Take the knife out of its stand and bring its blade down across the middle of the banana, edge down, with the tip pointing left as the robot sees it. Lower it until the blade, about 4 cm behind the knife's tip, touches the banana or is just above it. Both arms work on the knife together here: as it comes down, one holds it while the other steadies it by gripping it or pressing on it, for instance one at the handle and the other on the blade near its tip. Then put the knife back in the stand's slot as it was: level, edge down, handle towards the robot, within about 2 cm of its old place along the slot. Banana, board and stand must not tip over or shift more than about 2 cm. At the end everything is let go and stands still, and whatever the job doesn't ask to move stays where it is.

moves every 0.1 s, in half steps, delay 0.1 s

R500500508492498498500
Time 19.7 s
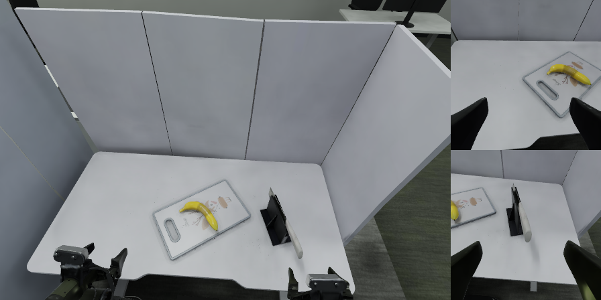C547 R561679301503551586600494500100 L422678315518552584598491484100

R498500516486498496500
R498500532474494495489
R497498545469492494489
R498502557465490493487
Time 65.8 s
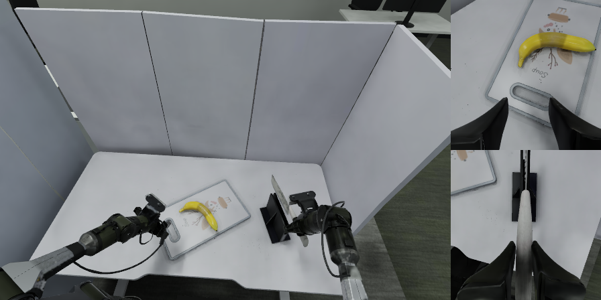C547 R562685334493594533597499523018 L450705348529583547579508439049

hold
R501506498
R501512498
R502520499
R502526501
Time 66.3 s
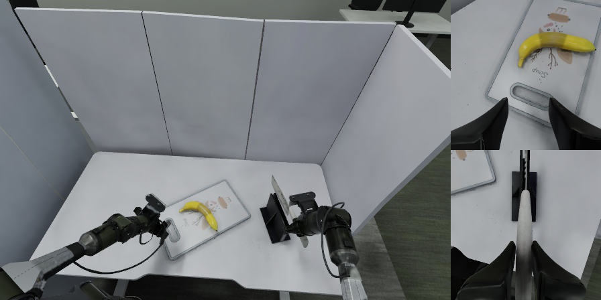C547 R562686333493594533597499523018 L450705348529583547579508439049

R500530500
R498534501
R498538501
R498538501
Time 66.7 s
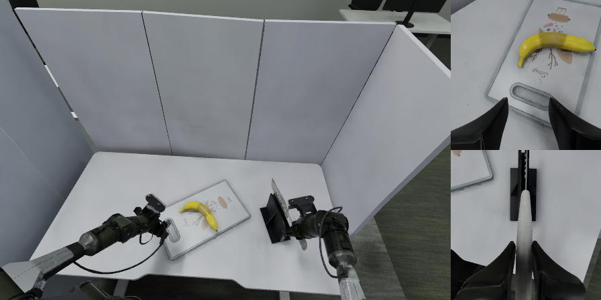C547 R563691333494594533597498523018 L450705348529583547579508439049

R496536501
R496526501
R495522503
R495520503
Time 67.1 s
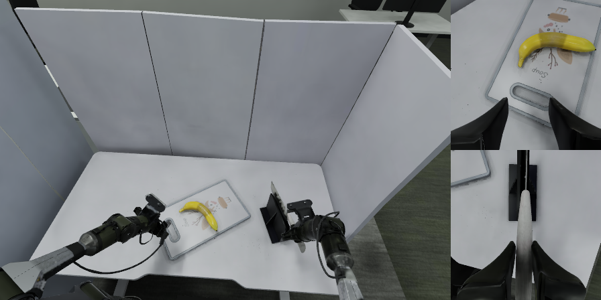C547 R563695333494594534597498523018 L450705348529583547579508439049

R496522501
R494524500
R494524500
R496520501
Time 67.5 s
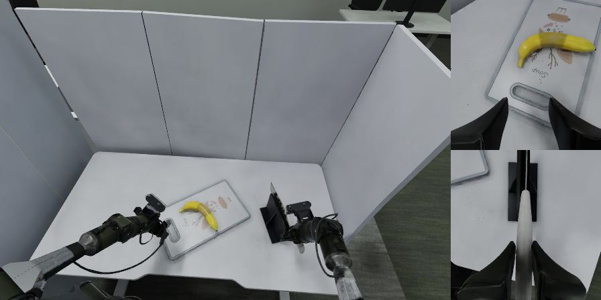C547 R563698333494594534597498523018 L450705348529583547579508439049

R496514501
R496510501
R496506501
R496506501
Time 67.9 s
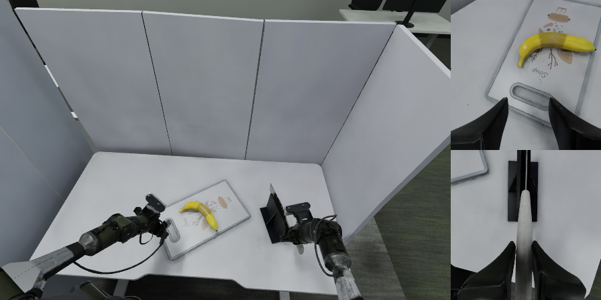C547 R563700333494594534597497523018 L450705348529583547579508439049

R496506501
R496506501
R496504499
hold
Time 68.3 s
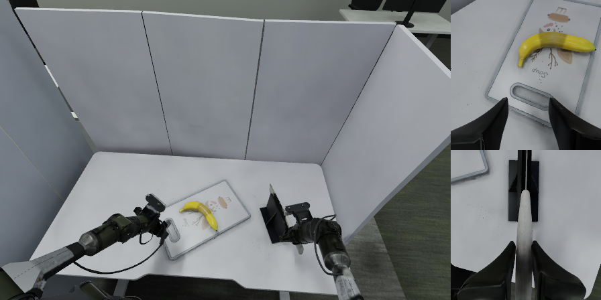C547 R562700333494594533597498523018 L450705348529583547579508439049

hold
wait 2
R498512499
R499520498502502501490
R499524498
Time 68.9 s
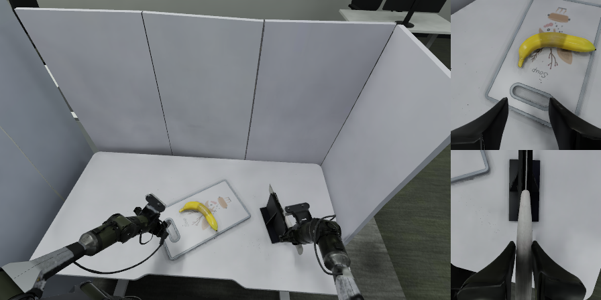C547 R562701333493594533597499523018 L450705348529583547579508439049

R498520499
R499512502
R499506504
R499504502500498500519
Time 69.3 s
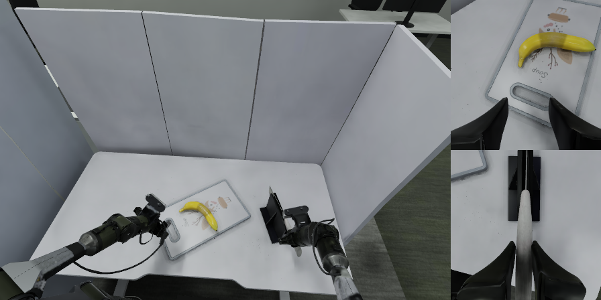C547 R562704333494594534598499522018 L450705348529583547579508439049

R500502500500498500519
R499502498498500499514
R499504496
R499504496
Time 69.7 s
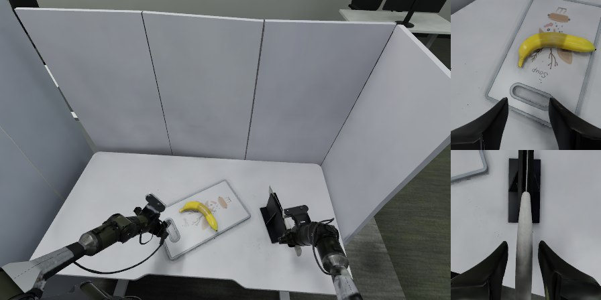C547 R562704334493593535597498523036 L450705348529583547579508439049

R501504496
R502492492498500501515
R501478488498500499515
R503452482498498499512
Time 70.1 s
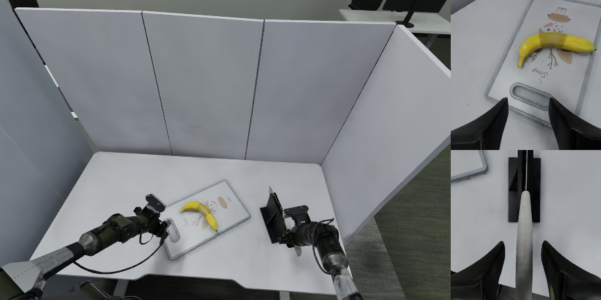C547 R562704333493594534597499522047 L450705348529583547579508439049

R504430476500500500505
R507424475
R507428473
R505452481
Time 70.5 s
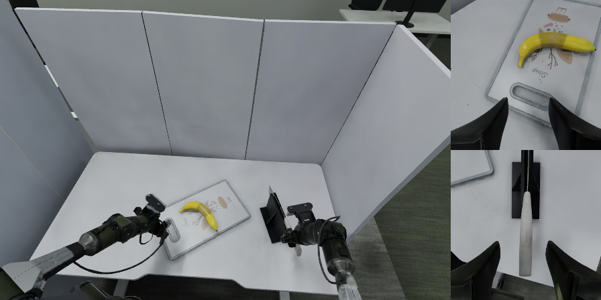C547 R562694330492594534597500523055 L450705348529583547579508439049

R505474487
R504490493
R505492495
R505492495
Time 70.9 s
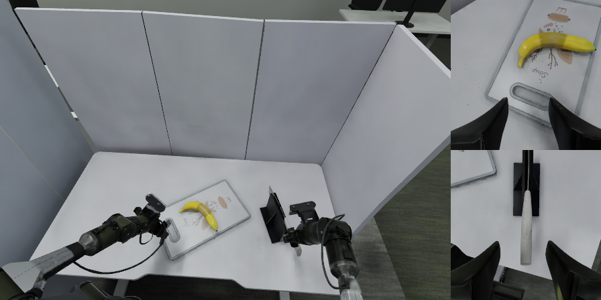C547 R562691329492594534597500523055 L450705348529583547579508439049

R505492495
R503494497
R502496499
hold
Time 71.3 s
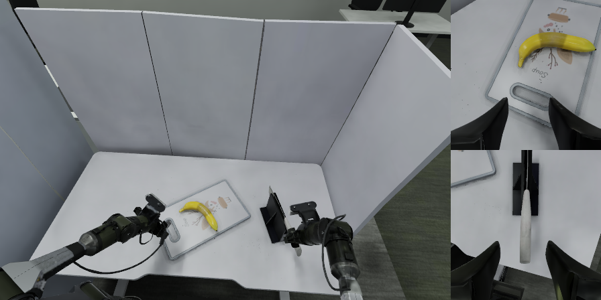C547 R562690328492594534597500523055 L450705348529583547579508439049

hold
hold
hold
hold
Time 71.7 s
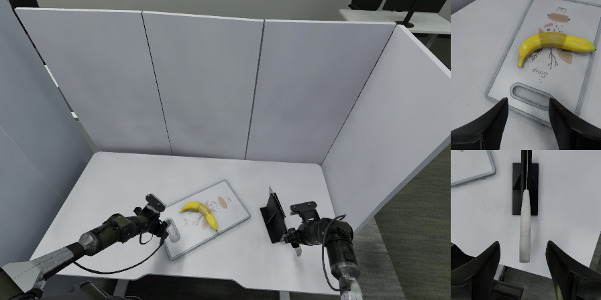C547 R562690328493594534597500523055 L450705348529583547579508439049

hold
hold
hold
hold
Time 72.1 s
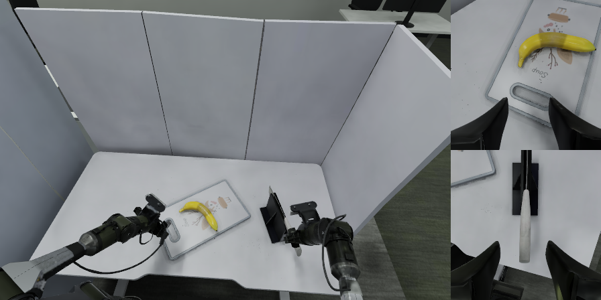C547 R562690328493594534597500523055 L450705348529583547579508439049

hold
hold
hold
hold
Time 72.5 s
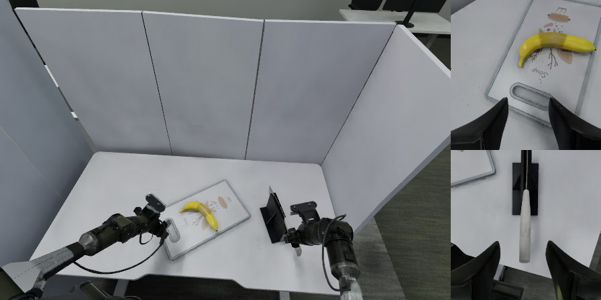C547 R562690328493594534597500523055 L450705348529583547579508439049

done
